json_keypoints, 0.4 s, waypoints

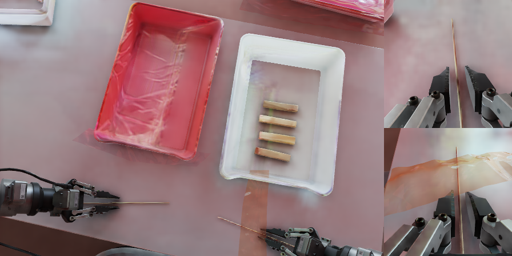R 191 -193 8, 14 85 -50, 99 -16 0, 17. L 191 151 11, 18 -82 -54, -98 -21 0, 17. Camera 137 -40 1004, 26 5 -97, 21 -98 0
{"right": {"points": [174.4, -295.4, 68.4, 173.0, -190.0, 8.1, 209.3, -195.9, 8.2]}, "left": {"points": [169.4, 249.8, 75.7, 172.5, 147.3, 10.6, 209.0, 155.2, 10.6]}}

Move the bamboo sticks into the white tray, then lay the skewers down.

{"right": {"points": [173.3, -304.7, 111.7, 157.6, -197.7, 50.5, 221.8, -207.9, 50.7]}, "left": {"points": [167.8, 257.9, 118.4, 157.8, 152.4, 53.4, 220.9, 166.2, 53.5]}}
